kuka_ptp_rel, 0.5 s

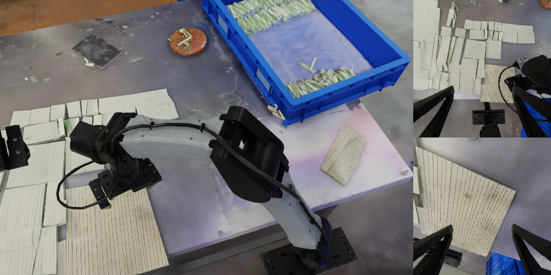R joints 53 123 100 -61 -6 38, 255 110 67, -1 15 -99, 26 -95 -15, 98. L joints 12 77 97 -85 7 11, 271 289 306, 44 -3 -90, -2 -100 2, 98. Camera -109 31 813, 52 -17 -84, -31 -95 0

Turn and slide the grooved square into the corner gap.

R: PTP_REL {A1 17.68, A2 5.76, A3 7.83, A4 -5.50, A5 10.29, A6 -22.48}
